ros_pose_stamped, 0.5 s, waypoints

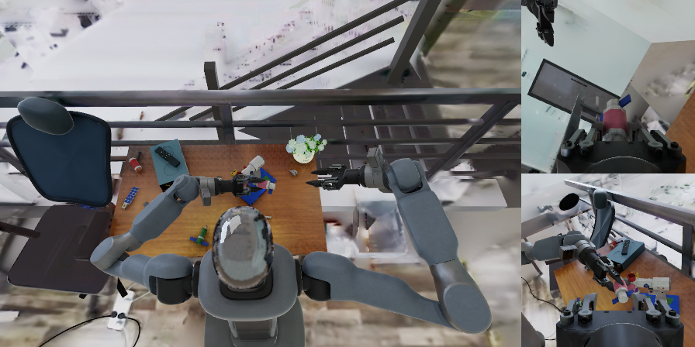R 323 -217 453, 26 81 -53, 86 -45 -25, 49. L 386 -53 285, 12 -98 -16, -47 9 -88, 34. Camera -157 -35 1370, 48 -1 -88, -2 -100 0
right_pose: {position: {x: 0.3225, y: -0.2168, z: 0.4529}, orientation: {x: -0.776, y: -0.403, z: -0.346, w: 0.339}}
right_gripper: {position: 0.0490}
left_pose: {position: {x: 0.3859, y: -0.0531, z: 0.2851}, orientation: {x: 0.222, y: -0.729, z: 0.638, w: 0.114}}
left_gripper: {position: 0.0339}

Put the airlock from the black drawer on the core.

right_pose: {position: {x: 0.3297, y: -0.1954, z: 0.3915}, orientation: {x: -0.742, y: -0.327, z: -0.418, w: 0.409}}
right_gripper: {position: 0.0476}
left_pose: {position: {x: 0.3773, y: -0.0964, z: 0.3092}, orientation: {x: 0.157, y: -0.758, z: 0.622, w: 0.122}}
left_gripper: {position: 0.0000}
